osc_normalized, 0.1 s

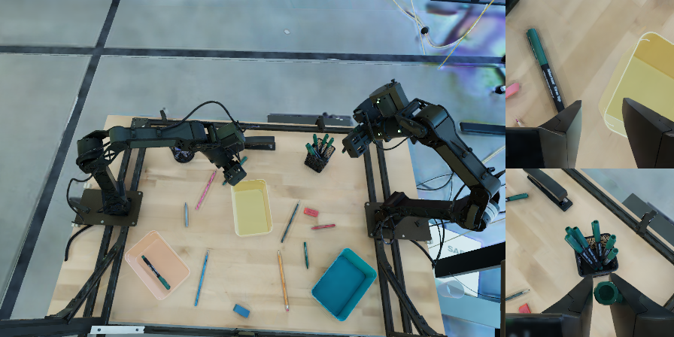R 181 -290 285, 38 36 -85, 69 -73 0, 10. L 120 70 133, 3 -38 -93, -79 -57 21, 28. Camera -298 -6 1039, 42 1 -91, 5 -100 1

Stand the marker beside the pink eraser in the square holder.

[0.000, 0.000, 0.000, 0.000, 0.000, 0.000, 1.00, 0.032, 0.019, -0.040, 0.118, 0.029, 0.088, 0.29]
